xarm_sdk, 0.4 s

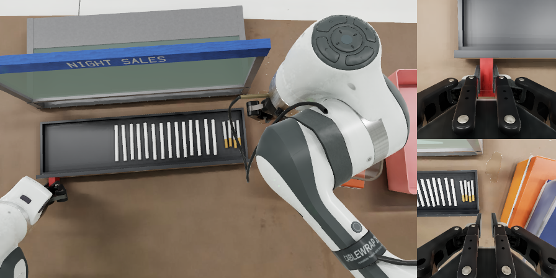R 593 -131 226, -1 0 -100, 6 -100 0, 19. L 449 401 45, 34 3 -94, 8 -100 0, 18. Camera 446 18 877, 15 -2 -99, 0 -100 2
right.set_servo_cartesian([592.9, -130.5, 225.5, -179.9, 0.6, 3.6])
right.set_gripper_position(185)
left.set_servo_cartesian([449.2, 400.7, 44.6, 179.9, -20.0, 4.5])
left.set_gripper_position(170)

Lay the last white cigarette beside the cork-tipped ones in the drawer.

right.set_servo_cartesian([577.7, -223.4, 277.1, -179.9, 0.0, 4.1])
right.set_gripper_position(259)
left.set_servo_cartesian([449.0, 400.9, 44.4, 179.9, -20.0, 4.6])
left.set_gripper_position(0)
